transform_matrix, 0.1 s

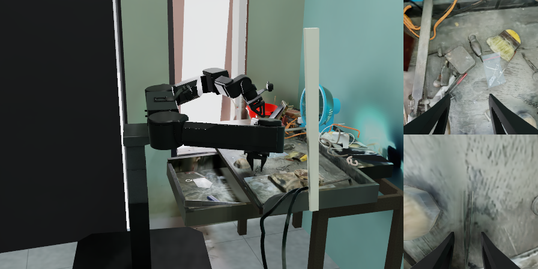R 492 -36 13, 5 12 -99, 93 -38 0, 34. L 562 191 175, 50 0 -87, 1 -100 1, 49. Base. Camera 24 -1754 806, 13 93 -34, 99 -14 0
right matrix: 0.374 0.926 0.049 0.492 0.919 -0.377 0.117 -0.036 0.127 0.002 -0.992 0.013; gripper: 0.034
left matrix: 0.867 0.008 0.498 0.562 0.011 -1.000 -0.003 0.191 0.498 0.008 -0.867 0.175; gripper: 0.049
base: 0.000 0.000 0.000

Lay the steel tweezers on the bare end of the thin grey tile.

right matrix: 0.374 0.926 0.049 0.491 0.919 -0.377 0.117 -0.035 0.127 0.002 -0.992 0.012; gripper: 0.003
left matrix: 0.868 0.008 0.496 0.562 0.011 -1.000 -0.003 0.191 0.496 0.008 -0.868 0.175; gripper: 0.050
